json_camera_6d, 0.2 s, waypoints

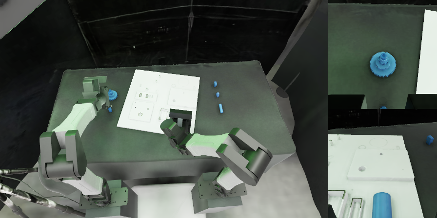R 82 63 949, 16 -57 80, 99 12 -11, 44. L -284 -24 962, -3 -24 97, 100 -7 2, 10. Camera 889, -2 -51 -86
{"right": {"position": [0.082, 0.063, 0.949], "rotation": [0.028, -0.812, -0.583, 0.987, 0.116, -0.114], "gripper": 0.044}, "left": {"position": [-0.284, -0.024, 0.962], "rotation": [-0.065, -0.969, -0.239, 0.997, -0.071, 0.017], "gripper": 0.010}}

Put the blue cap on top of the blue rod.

{"right": {"position": [0.082, 0.056, 0.959], "rotation": [0.039, -0.771, -0.636, 0.987, 0.128, -0.095], "gripper": 0.045}, "left": {"position": [-0.282, -0.024, 0.969], "rotation": [-0.059, -0.966, -0.251, 0.998, -0.065, 0.018], "gripper": 0.003}}
